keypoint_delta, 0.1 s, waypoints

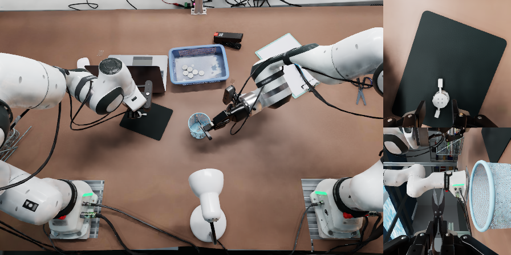R 43 873 294, -87 0 -49, 0 100 0, 17. L -261 971 415, 0 100 0, -2 0 -100, 42. Camera 1028, -2 95 32, 100 2 0

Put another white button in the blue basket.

R500500500500504501500495500 L489521499500500504499500495
